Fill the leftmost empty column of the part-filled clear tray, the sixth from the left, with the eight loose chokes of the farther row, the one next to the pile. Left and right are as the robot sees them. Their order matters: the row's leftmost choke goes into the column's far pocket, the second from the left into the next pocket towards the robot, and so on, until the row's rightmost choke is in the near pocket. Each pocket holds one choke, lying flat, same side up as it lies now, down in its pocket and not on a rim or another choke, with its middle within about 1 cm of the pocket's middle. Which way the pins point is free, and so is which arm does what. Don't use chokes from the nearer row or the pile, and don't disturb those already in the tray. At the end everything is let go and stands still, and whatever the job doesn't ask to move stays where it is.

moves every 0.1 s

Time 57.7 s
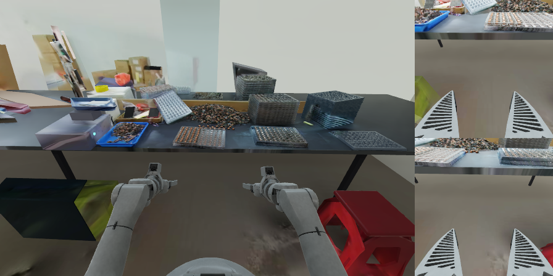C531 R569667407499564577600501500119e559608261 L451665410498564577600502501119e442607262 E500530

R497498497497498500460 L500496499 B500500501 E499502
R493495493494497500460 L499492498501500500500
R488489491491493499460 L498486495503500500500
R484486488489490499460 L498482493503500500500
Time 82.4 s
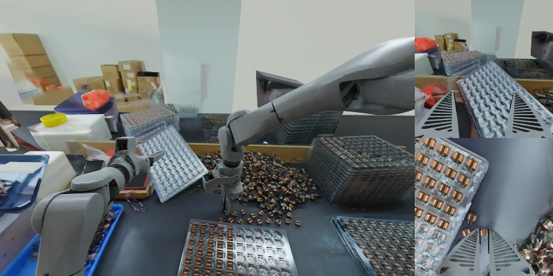C530 R520646358500600499469501595017e583520323 L441599395500534594600500500119e434603242 E500530

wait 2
R501494500
R501486500
R501477498
R501473498500502500500
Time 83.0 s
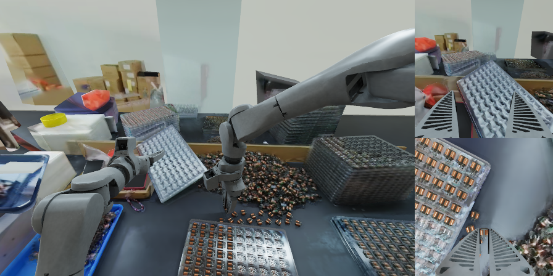C530 R521641357500600498469502595017e584517323 L441599395500534594600500500119e434603242 E500530

R502474494501506500500
R505478489501509500500
R509485482500512500500
R511491478500515500500
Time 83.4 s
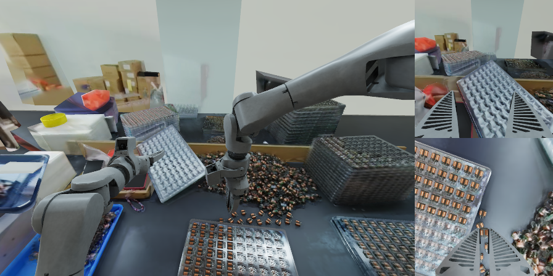C530 R523634351500600499483501599017e588514321 L441599395500534594600500500119e434603242 E500530

R513496474500517500500e518514494
R514499473500516500500e518517494
R512502480499510500500
R508502484500508500500
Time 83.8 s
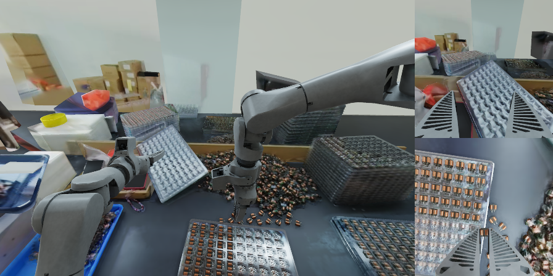C530 R527633343499600499502501600017e593518319 L441599395500534594600500500119e434603242 E500530

R506502485500509500500e505499498
R508503485499508499500e503492498
R503499494501506500500
R502501495501505500500
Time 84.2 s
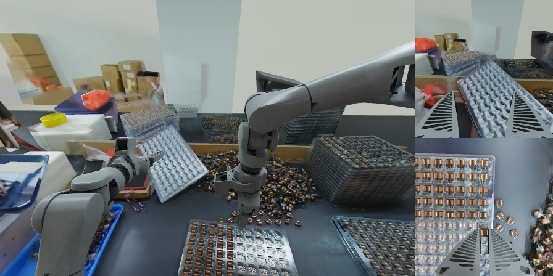C530 R530635337500600499513501599017e595517319 L441599395500534594600500500119e434603242 E500530

R502501495e500488499
R500502497e497484500
R496501504
R497503503
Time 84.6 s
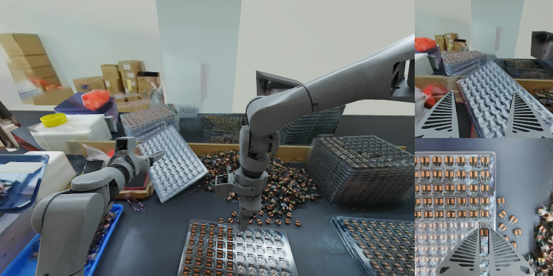C530 R530636336500600499515501599017e594515319 L441599395500534594600500500119e434603242 E500530

R499504501
R499505501e496490500
R499505501e495488501
R496499503
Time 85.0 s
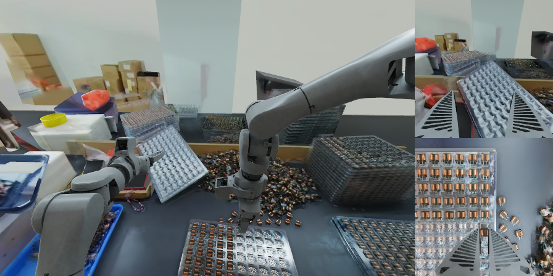C530 R530639336500600499515501599017e593513319 L441599395500534594600500500119e434603242 E500530

R498499501
hold
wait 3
R499499502
R499500502
